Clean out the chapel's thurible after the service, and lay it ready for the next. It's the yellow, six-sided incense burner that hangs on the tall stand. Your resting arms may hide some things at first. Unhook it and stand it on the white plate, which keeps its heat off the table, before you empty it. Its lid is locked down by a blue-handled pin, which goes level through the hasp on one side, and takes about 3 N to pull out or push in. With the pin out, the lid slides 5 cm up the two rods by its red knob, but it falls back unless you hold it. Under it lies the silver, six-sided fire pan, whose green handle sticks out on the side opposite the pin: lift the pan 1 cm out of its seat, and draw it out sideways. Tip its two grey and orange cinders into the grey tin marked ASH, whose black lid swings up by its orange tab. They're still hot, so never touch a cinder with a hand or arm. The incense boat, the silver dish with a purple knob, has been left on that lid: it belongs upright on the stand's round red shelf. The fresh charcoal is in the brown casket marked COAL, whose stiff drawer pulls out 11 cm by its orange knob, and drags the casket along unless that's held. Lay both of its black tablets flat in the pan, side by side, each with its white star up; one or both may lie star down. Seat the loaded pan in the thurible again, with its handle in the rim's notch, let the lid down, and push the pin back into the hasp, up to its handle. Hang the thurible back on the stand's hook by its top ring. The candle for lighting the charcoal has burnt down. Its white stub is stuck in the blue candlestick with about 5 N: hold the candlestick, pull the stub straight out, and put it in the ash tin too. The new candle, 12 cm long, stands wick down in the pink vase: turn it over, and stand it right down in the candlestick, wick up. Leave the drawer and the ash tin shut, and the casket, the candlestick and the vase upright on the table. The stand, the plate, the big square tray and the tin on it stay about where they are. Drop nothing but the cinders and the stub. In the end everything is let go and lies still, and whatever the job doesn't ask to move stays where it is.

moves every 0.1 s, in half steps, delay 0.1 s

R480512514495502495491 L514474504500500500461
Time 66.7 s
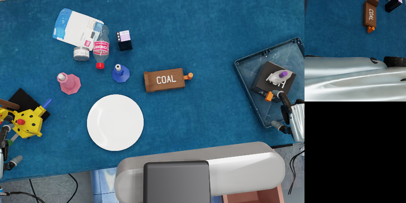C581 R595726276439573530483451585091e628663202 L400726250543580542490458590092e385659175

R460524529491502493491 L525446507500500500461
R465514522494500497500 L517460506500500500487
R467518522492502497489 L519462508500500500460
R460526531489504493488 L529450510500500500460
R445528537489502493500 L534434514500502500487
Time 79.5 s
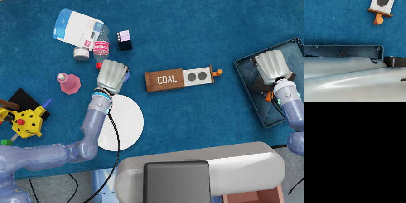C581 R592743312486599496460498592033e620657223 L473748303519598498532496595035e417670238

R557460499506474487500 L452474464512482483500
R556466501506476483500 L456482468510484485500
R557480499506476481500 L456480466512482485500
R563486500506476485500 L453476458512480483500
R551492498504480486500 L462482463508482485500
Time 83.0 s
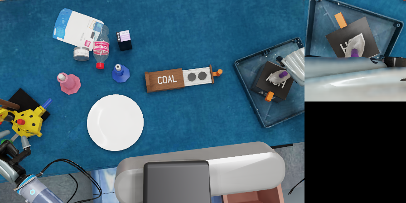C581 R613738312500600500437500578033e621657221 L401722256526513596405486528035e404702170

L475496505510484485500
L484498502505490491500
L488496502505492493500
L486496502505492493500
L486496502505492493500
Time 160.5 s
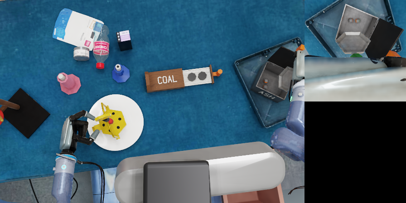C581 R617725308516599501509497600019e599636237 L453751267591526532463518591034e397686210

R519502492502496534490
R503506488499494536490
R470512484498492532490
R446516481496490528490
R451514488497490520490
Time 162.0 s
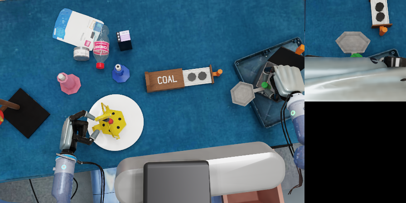C581 R594736299455589493492503600019e614639224 L453751267591526532463518591034e397686210

R438540482497490520490
R463524491498494512490
R467524492499496510490
R453530490500494516490
R438540482497490520490
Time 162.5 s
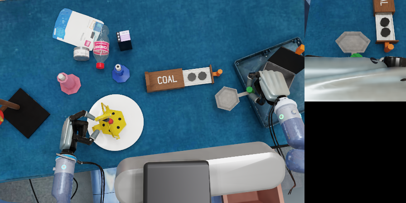C581 R583743296446583490486503599019e616647225 L453751267591526532463518591034e397686210

R465524490498494512490
R463522491498496512490
R451530490498494516490
R438540482496490520490
R465524490498494512490
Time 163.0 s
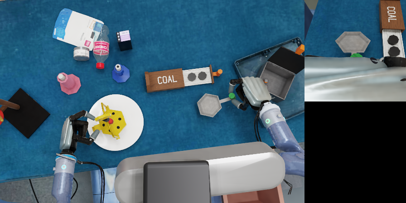C581 R569752292434573484479503598019e617659227 L453751267591526532463518591034e397686210

R463522491498494512490
R448528493498494518490
R435538486497490522490
R463524491498494512490
R467520492499494510490
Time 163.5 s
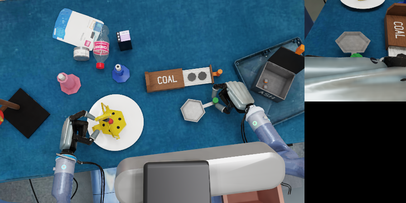C581 R557759290426563478473501596019e617670228 L453751267591526532463518591034e397686210

R458520495498494514490
R455524490498492514490
R465518494498494512490
R472514496499496510490
R484508498
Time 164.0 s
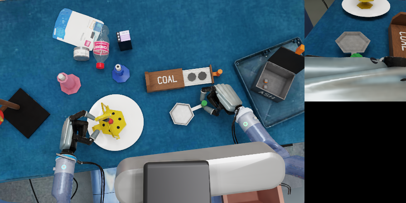C581 R547764288421555473467499594019e614679229 L453751267591526532463518591034e397686210

R488508497499498504490
R488508498
R484510496499498504490
R486508498499498506490
R486506498499498506490
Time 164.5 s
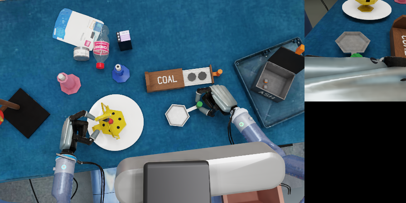C581 R544766288419551471466498594019e612683230 L453751267591526532463518591034e397686210

R486506498
R488506498499498504490
R494504499
hold
hold
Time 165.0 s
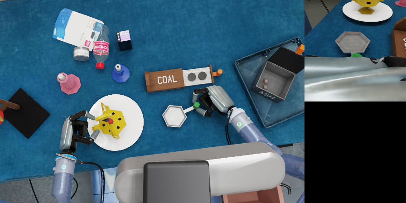C581 R542767287418549470464497593019e611685230 L453751267591526532463518591034e397686210

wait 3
R500506500
R500512500
R500512500
R500512500
R502514500
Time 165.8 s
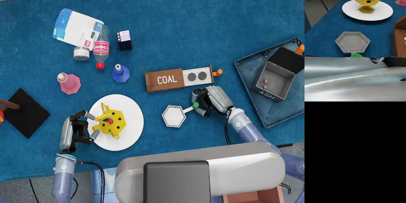C581 R541769288418549470464497593019e610687230 L453751267591526532463518591034e397686210

R500514498
R500508498500500500528
R500502498500500500528
R502500498500500500517
R502502498498500500505
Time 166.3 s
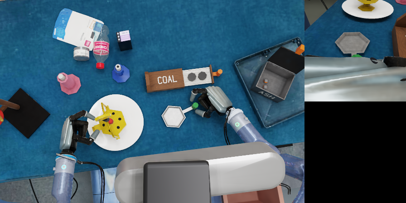C581 R541771288418549470464497593034e609688230 L453751267591526532463518591034e397686210

hold
hold
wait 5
R521486509
R542474515
R549472528503506488500
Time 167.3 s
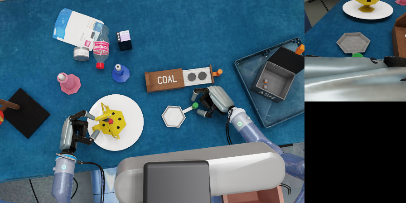C581 R544769288417547470465498594035e610686231 L453751267591526532463518591034e397686210

R542476534505510478500
R519480539503516476505
R507490539502518472505
R495492536499522474505
R499492538502522472500
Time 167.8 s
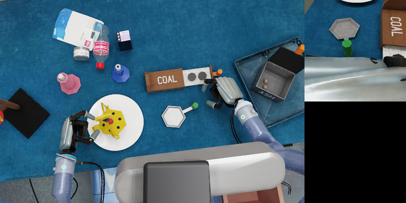C581 R551766296429567479474502596036e610677234 L453751267591526532463518591034e397686210

R499492538502522472500
R500496534502520472500
R498498534504520470500
R500498534504520470500
R497498520502512484500
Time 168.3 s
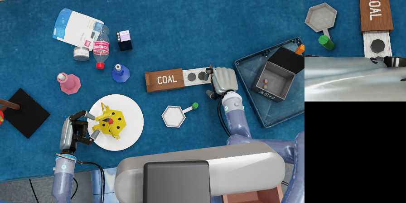C581 R551765306449585492492504600037e597674246 L453751267591526532463518591034e397686210

R500496518502512486500
R501498520501512480500
R493496521502512482500
R498498514501508490500
R499500510501506492500
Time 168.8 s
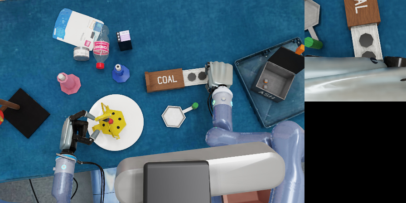C581 R551764310462592498502503600037e585674251 L453751267591526532463518591034e397686210

R500498514502506488500
R496498514502508486500
R498498516502508486500
R498500512501506490500
R497498506
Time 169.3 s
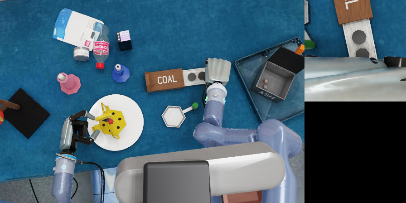C581 R551764313472596500508502600037e578676253 L453751267591526532463518591034e397686210

hold
hold
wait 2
R497510508501504492500
R496520516502508486500
R489530509501506492500
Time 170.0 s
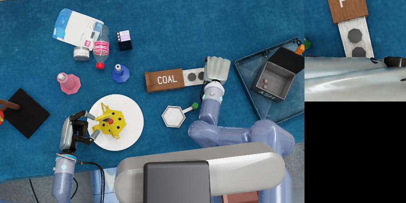C581 R551765316477597502511500599037e573678253 L453751267591526532463518591035e397686210

R492532503
R494530499
R498516500
R500514498
R500514500
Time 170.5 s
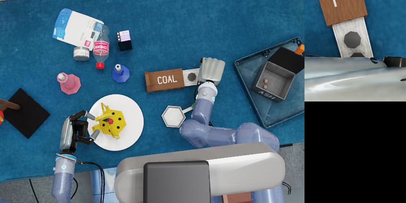C581 R549770316479598503513500599037e568684252 L453751267591526532463518591035e397686210

R498518498
R498516500
R500516500
R500512500500500500493
R500508500500500500493
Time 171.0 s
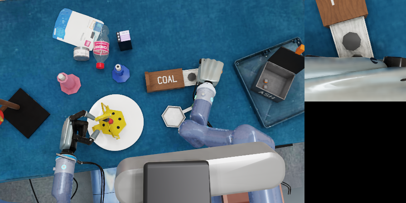C581 R549774317480598503513500599037e566687251 L453751267591526532463518591035e397686210

R500506500500500500487
R502506500500500500488
R502504500500500500474
R502502498500500500476
R502502498500500500477
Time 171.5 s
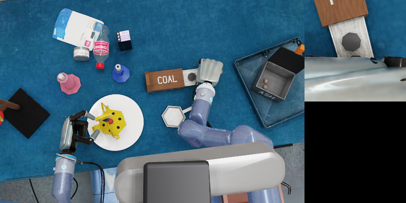C581 R548775317480598503513500599028e566687251 L453751267591526532463518591035e397686210

R502502498500500500477
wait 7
R498474500 L498482512514504504500
R496446499498500502490 L497464526528508505500
R474432501494502515490 L494456531533510506505
R452436496491506527490 L496458532533512508505
R438450492488506531490 L496458532533512508506
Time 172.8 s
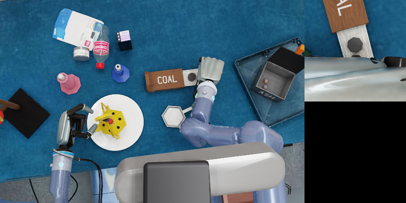C581 R547767315475597500513503599028e569680253 L452745272592524532467502594035e397686210

R437458492488506533490 L498458532533512506505
R458474495491502521490 L500474518522506505500
R458472495491502521490 L499474520522506505505
R445466489486504529490 L498462528530510506505
R456472494491504521490 L499470522524506505500
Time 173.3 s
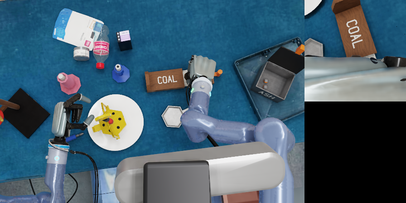C581 R534758313453588493515516597028e573671254 L451737278593521529475478594037e399687211

R456472494491504521490 L501472520522506505505
R445468489488504529490 L499464526528510505505
R456472494493502521490 L497470522524508505500
R461474493491504521490 L499472520524506505500
R449466492486506529490 L501464526530508504500
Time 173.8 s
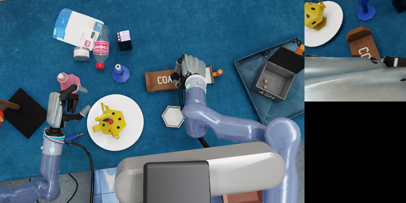C581 R521751310434574487514529595028e575667254 L450728285594519527484454587039e401689213

R458472495491504521490 L501470520522506503500
R460474495491504521490 L501472520522508505500
R447468491488506529490 L498462528530510506500
R458472495491504523490e508506499 L499470522522506505500
R460474495491504521490 L502476516518506504500
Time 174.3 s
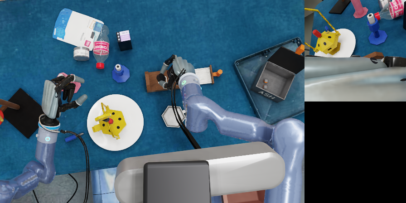C581 R510744308420558483510540591028e577665254 L449720291595517525491437577039e406693216

R449468492486506529490 L499472520524508505500
R457474493491502521490 L500478516518504502500
R461474493491504521490 L506494503506502501500
R449468492486506529490 L504500499
R457474493491504523490
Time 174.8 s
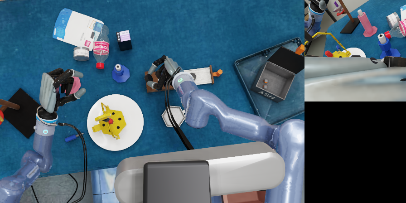C581 R498737306409537482504551586028e578667254 L449715294596516523496427568040e411696218

R459476493491504521490
R449468490489504527490
R457472493491502523490
R458474495491504523490
R449468492486506529490
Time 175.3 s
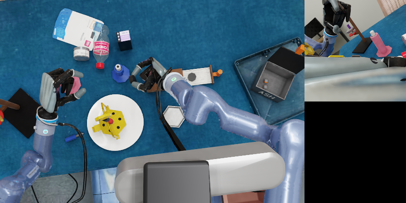C581 R487731303403516483495558581028e578669254 L449715294596516523496427568040e411696218

R459474491491504521490
R459474493491504521490
R449470492489504527490
R457472493491504523490
R466478496492504519490
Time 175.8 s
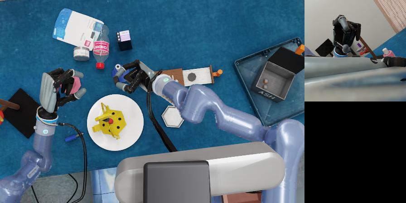C581 R475724301401493486485563576028e576673253 L449715294596516523496427568040e411696218

R466478496492504519490
R465476494492502519490
R474480497494502515490
R486488500497502508490
R488490500497502506490
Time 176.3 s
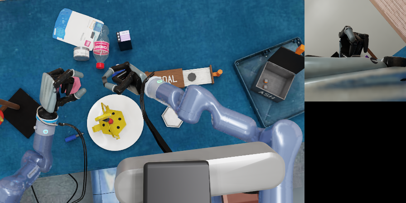C581 R468720299403479489478566572028e574677253 L449715294596516523496427568040e411696218

R486488500497502508490
R482488498499500508490
R486490498499500508490
R488490500497502508490
R488488500497502508490
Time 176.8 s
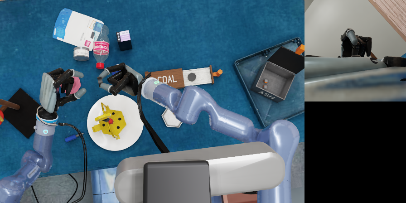C581 R465718298404474490475566571028e573678253 L449715294596516523496427568040e411696218

R488490500497502506490
R492492501
R496494501
R498496502
R498496502
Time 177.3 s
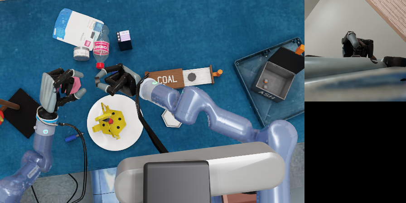C581 R463717298405470492473567570028e572679253 L449715294596516523496427568040e411696219

R498496502
R498496502
R500496502
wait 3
L518502504
L531506506500498500500
L526504503
L518504504
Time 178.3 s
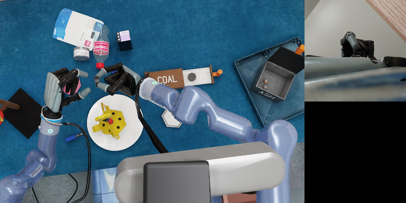C581 R463717298405470492473566570028e572679253 L453716295596516523496426568040e412696219

L517504506
L519504506
L513502506
L512502503
L512504503
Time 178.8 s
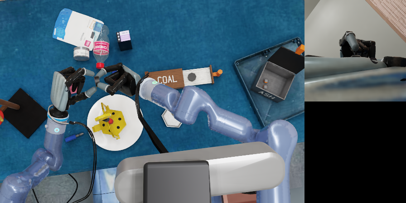C581 R463717298405470492473566570028e572679253 L457716296596516523496426568040e414697220

L511504505
L511504505
L507502505
L504502502500498500460
L500500502500498502460
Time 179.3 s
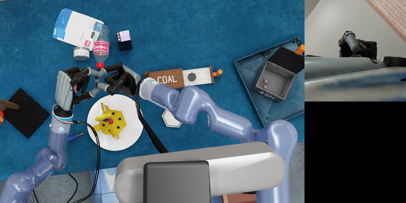C581 R463717298405470492473566570028e572679253 L460717296596516523496427568040e416698221

L498500502500498500477
L498500502500500500477
L498502502500500500477
hold
hold
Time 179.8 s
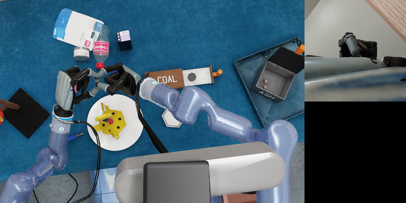C581 R463717298405470492473566570028e572679253 L460717296596516524496426568029e416698221

hold
hold
R500500500500500500522
R500500500500500500522
R500500500500500500517
R500500500500500500505
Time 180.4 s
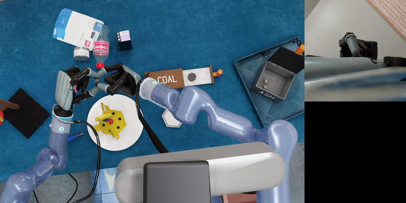C581 R463717298405470492473566570038e573679253 L460717297596516524496426568029e416698221

hold
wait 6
R526510503 L481486492499500504490
R552518505 L462474483499500508490
R558522507 L474450481498502518490
R546516504 L501436480496506528490
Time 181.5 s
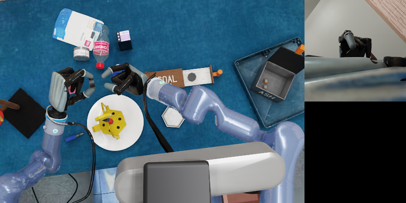C581 R469719299405470492473566570038e577680252 L456714295595521524499427568029e410692221

R532510502 L508440481497508524490
R516506502 L506442483497506524490
L513438479496506530490
L510442483499506524490
L510444481497506526490
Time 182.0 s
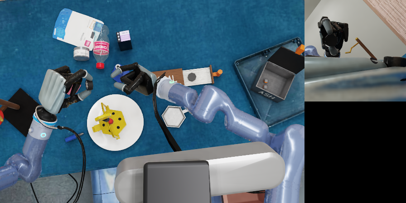C581 R475720300405470492473566570039e582681250 L458700290589542520517430570029e399667223

L515442478496504534490
L512452485497504524490
L516468482497504526490
L528474473495504536490
L544490467495506536490
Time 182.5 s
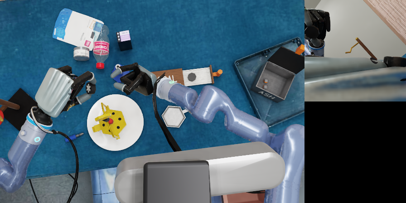C581 R475720300405470492473566570039e582681250 L463687285575565515538440571029e398641221

L550520468495506536490
L535524476493504521490
L528530483496502514490
L532550484498502516490
L545560477494504513490
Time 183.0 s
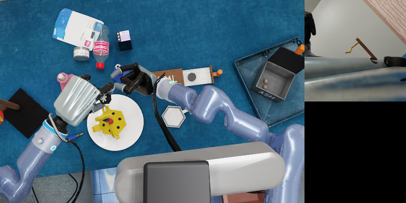C581 R474720299405470492473566570039e582681250 L472692279557581512553452570029e403632221

L530538484495502507490
L528538483495502507490
L534550484498502512490
L545558477494504513490
L530536484495502507490
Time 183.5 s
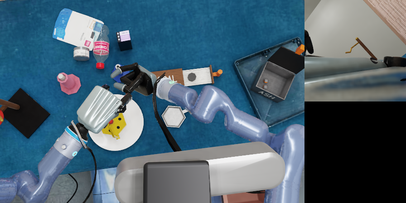C581 R474720299405470492473566570039e582681250 L480703275549587509559459570029e405640228

L530536486497502506490e510538519
L536550484498502512490e517552526
L543558479495502511490
L530538484495502505490
L530536486497502508490
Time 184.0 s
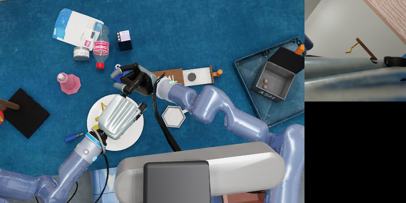C581 R474720299405470492473566570039e582681250 L489716271538592506565469569029e411652235

L534548486498502514490
L545556479496502514490
L530536488497502508490
L530538490497502506490
L533552494498502512490
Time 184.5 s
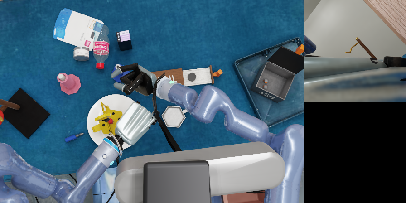C581 R474720299405470492473566570039e582681250 L497727267529596504569476569029e419661241

L544562487496502514490
L529538492499502508490
L528540500497502506490
L531552512498502512490
L537562507498502514490
